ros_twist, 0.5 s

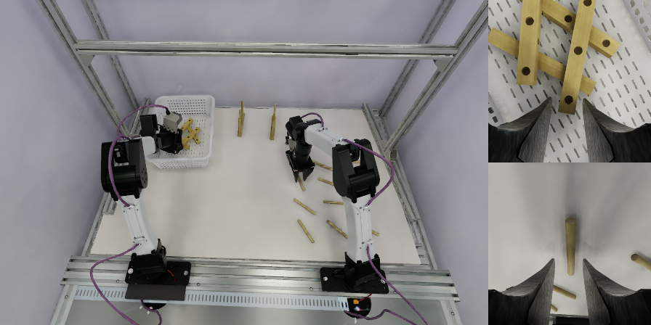R 367 -167 22, 0 0 -100, 27 -96 0, 29. L 505 333 35, 70 -33 -64, -41 -91 2, 33. Camera -181 15 928, 56 3 -83, 4 -100 -1

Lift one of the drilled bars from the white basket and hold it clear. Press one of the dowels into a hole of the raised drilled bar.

right_twist: {linear: {x: -0.002, y: 0.000, z: -0.001}, angular: {x: 0.00, y: 0.00, z: 0.00}}
right_gripper: {position: 0.028}
left_twist: {linear: {x: 0.001, y: 0.000, z: 0.000}, angular: {x: 0.00, y: 0.00, z: 0.00}}
left_gripper: {position: 0.032}
